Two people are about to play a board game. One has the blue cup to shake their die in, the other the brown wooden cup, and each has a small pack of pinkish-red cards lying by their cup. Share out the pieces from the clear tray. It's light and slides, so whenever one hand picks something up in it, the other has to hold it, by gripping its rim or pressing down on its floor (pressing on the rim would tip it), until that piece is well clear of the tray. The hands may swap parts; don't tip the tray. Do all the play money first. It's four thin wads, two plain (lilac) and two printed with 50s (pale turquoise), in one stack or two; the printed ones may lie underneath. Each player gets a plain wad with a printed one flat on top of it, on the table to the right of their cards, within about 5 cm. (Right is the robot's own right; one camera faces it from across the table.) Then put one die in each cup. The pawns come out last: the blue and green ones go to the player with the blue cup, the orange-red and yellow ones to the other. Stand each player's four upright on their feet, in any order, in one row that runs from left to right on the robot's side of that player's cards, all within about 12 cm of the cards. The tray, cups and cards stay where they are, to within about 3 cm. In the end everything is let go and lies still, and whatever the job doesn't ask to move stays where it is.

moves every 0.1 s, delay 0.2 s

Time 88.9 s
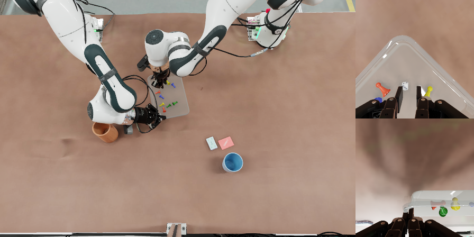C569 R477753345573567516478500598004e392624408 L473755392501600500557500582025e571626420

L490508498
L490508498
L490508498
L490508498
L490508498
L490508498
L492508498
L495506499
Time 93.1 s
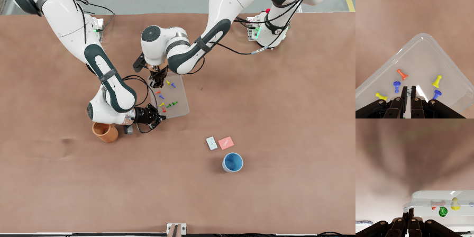C569 R477753345573567516478500598004e392624408 L474740380501600499544501590010e575622420

L573482432502459500490
L571484434502459500490
L568484435501459500490
L566483435501459500490
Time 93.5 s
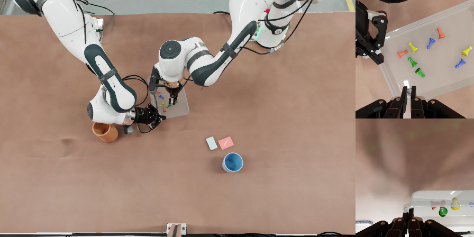C569 R477753345573567516478500598004e392624408 L492734359501600500511500599010e583617418

L563481434501459501490
L560480432501458501490
L559481431500458501490
L558482429501458501490
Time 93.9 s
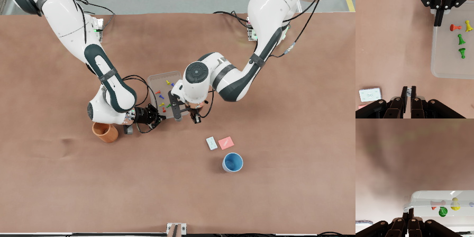C569 R477753345573567516478500598004e392624408 L512731336501600500471501596010e590616414

L555485428501459502490
L554489425501459502490
L551492425501460502490
L549494425501460502490
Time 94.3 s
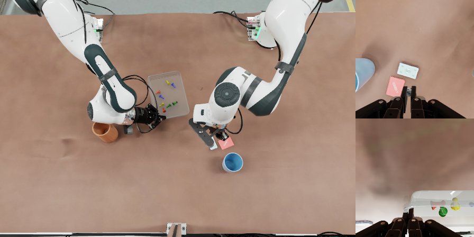C569 R477753345573567516478500598004e392624408 L532724314502600499435502576010e594619409

L537500438501467503490
L527505449501474503490
L513513468500483503490
L504517481500489502490
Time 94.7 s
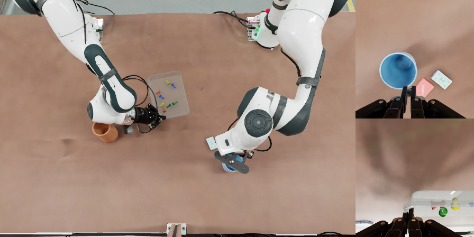C569 R477753345573567516478500598004e392624408 L550721293502600500411502545010e596628401

L499517491500493502490
L498515496501495502490
L498510496500496502490
L498506496500497502490
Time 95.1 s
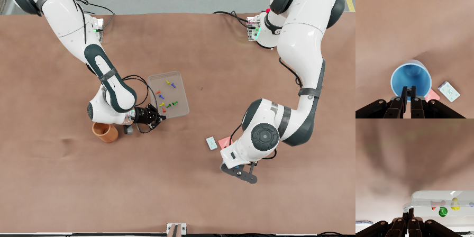C569 R477753345573567516478500598004e392624408 L551727289502600501408501539010e596635397

L498503496499497502490
L498501496499497502490
L498501496499497502490
L499501496499497502490
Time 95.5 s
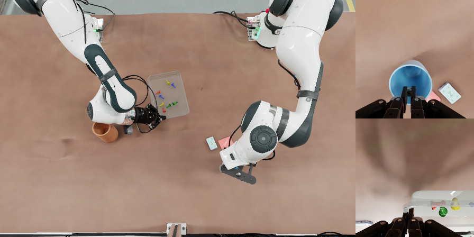C569 R477753345573567516478500598004e392624408 L551728289502600501408501539010e596636397

L499501496499497502490
L499501496499497502490
L499501496499497502490
L499501496499497502490
L499501497499497502490
L501501497
L501501499
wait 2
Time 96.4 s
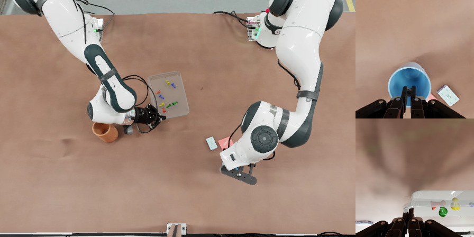C569 R477753345573567516478500598004e392624408 L550728288500600500407500537010e596636396

hold
L501506500
L502511500
L502519501
L502523501
L502520502
L502518502
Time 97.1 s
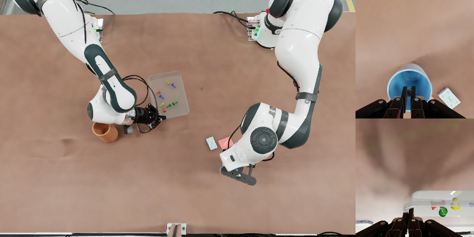C569 R477753345573567516478500598004e392624408 L550731288500600500407500536010e596638396

L502514502
L502512502
L502510503
L502509503
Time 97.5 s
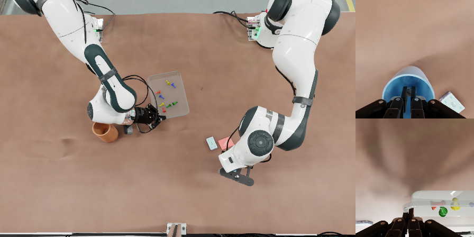C569 R477753345573567516478500598004e392624408 L550737287500600500407500536010e596640395

L502509503
L502508503
L503507502
L503506502
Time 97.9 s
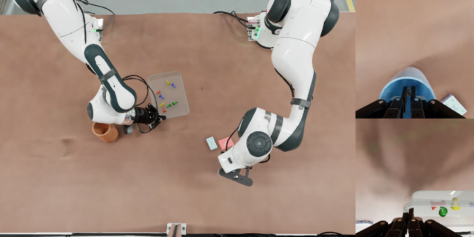C569 R477753345573567516478500598004e392624408 L550740288500600500407500536010e596641395

L503504502500500500514
L502502502500500500507
L502501503501500500507
L502501503
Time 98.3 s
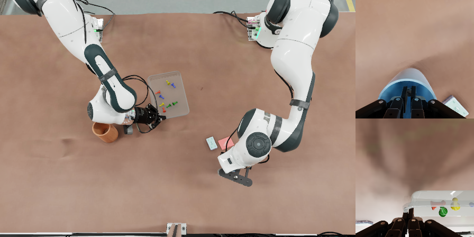C569 R477753345573567516478500598004e392624408 L550741287500600500407500536014e596642394

L502500503
L502500503
L502500503
L502500503
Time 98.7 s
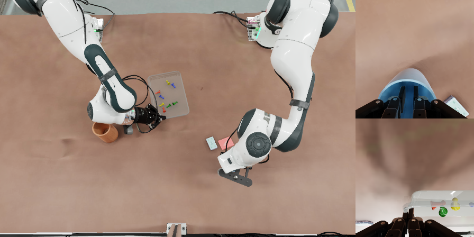C569 R477753345573567516478500598004e392624408 L550741287500600500407500536017e596642394

L502500503
L502500503
L502500503
L501500503
L501500503
L500499503
L499499502
L499499502
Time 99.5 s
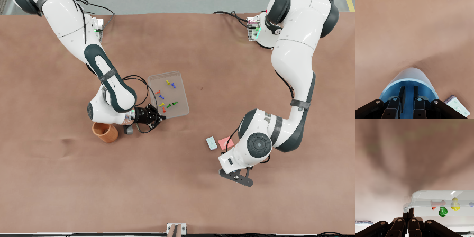C569 R477753345573567516478500598004e392624408 L551742288500600501407500536017e596642394

L499499502
L499499502
L499499502
L499499502
L499499502
L499499502
L499499502
L499499501
L499498501
L499498501
L499498501
L499498501
L499498501
L499498501
hold
hold
hold
L501498500
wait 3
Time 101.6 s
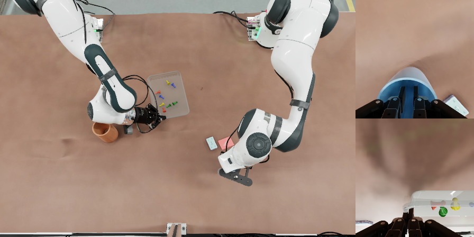C569 R477753345573567516478500598004e392624408 L551742288500600501407499536017e596642394

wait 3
L500496501
L501490501
L501478501
L501468501
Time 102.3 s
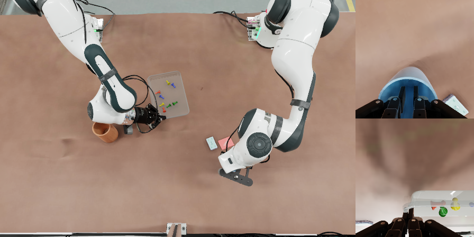C569 R477753345573567516478500598004e392624408 L551741288500600501407499536017e596641395

L495463507499495500500
L490462514499490500500
L477473533500474500500
L467484551500462500500
